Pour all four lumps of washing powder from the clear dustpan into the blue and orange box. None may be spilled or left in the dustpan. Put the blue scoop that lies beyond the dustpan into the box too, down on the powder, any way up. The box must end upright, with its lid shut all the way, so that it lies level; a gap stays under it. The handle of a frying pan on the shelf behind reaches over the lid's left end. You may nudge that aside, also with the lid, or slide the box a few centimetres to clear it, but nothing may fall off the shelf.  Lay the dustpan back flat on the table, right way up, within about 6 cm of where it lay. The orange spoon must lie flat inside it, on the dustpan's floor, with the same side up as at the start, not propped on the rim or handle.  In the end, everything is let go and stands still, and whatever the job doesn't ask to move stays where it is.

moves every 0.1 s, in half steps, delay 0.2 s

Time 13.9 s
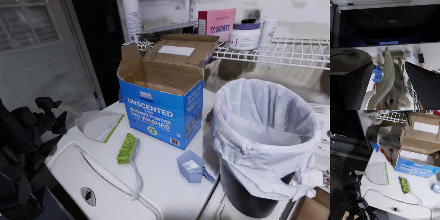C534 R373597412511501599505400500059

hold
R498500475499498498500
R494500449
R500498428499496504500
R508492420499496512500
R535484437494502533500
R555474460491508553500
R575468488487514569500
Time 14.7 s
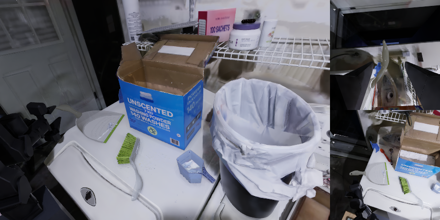C534 R375594396509502600514401500059

R577464505486518573500
R576468526483522574491
R571476537483522574491
R570484549485526575495
R566492558486528573500
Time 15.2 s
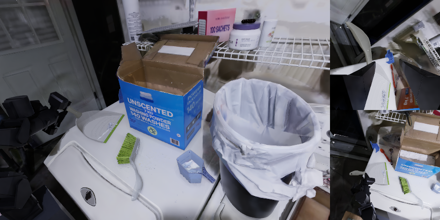C534 R394588399518526595570429506048

R561500567486534571492
R560504573489538569500
R555520584494546564495
R557530593495554559500
R550544602500562549500
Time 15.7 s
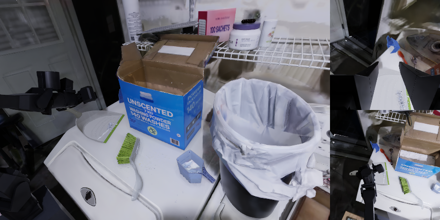C534 R409589416525549584597481483038

R549550605502568542500
R540548595505562530500
R531542580504552524500
R521530555502534515500
R513520536502522509500
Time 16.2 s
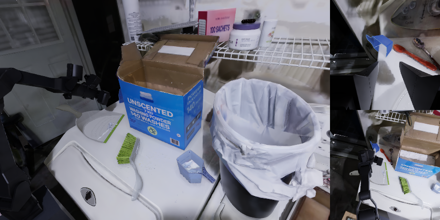C534 R420602440547560565576510436038

R506506516503510503500
R503500505
hold
hold
hold
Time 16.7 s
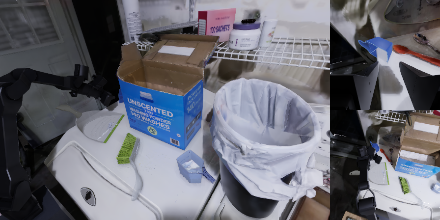C534 R422605444551561560568514428038

hold
R512510511
R522522520500502498500
R528528528501502496500
R528528530
R526526529499502498495
R528524528500504498495
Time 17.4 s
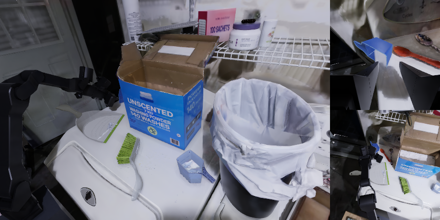C534 R426610448553560560568513428038

R523520524
R518518519500502498500
R507508512500502500468
R503504503500502500468
R500498500500500500482
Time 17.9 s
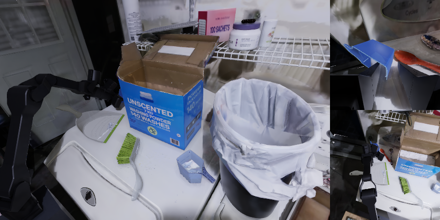C534 R431615453555560559566512426025

hold
hold
hold
R497480497
R493458494
R492436492
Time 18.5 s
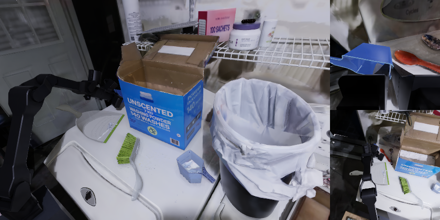C534 R431615453555560558566511426001

R490426489501498502500
R492442490
R496458493
R499482498
R500496498
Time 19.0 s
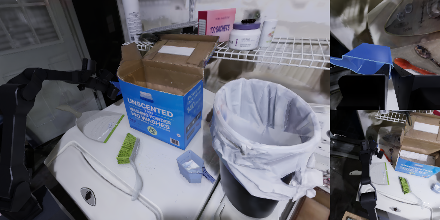C534 R429600451554560559567512427001

hold
hold
hold
hold
R500476492500494498500
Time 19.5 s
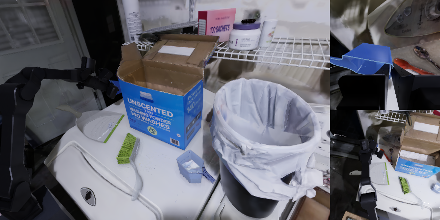C534 R429599451554560559567512427001

R499452481499488496500
R495416464500480492500
R494394449501474490499
R495384437503470486500
R499386430504470484500
R502400418503474482500
